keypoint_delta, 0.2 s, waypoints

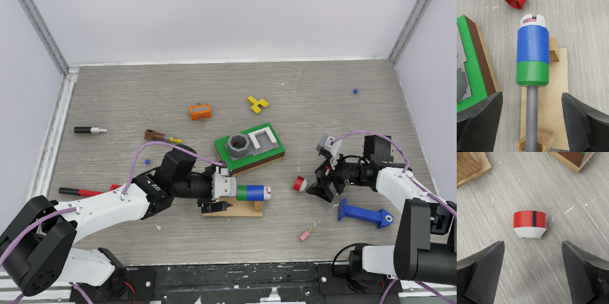R 226 897 440, -76 54 35, 47 9 88, 62. L -3 854 389, 87 47 14, -1 30 -95, 64. Camera 959, -1 86 51, 100 1 0

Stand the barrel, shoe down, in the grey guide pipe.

R496507500494493492496497501 L500500500500501496500499505
